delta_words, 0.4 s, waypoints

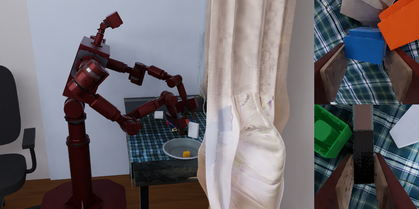R 150 829 1778, 36 90 22, 53 0 -85, 17. L 226 819 1964, 32 94 -12, -89 34 29, 34. Camera 850, 0 34 94, 100 0 0

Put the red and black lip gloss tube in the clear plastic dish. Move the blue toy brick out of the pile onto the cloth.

R tipaway 0 close 17 L away 4 tipaway 0 close 34
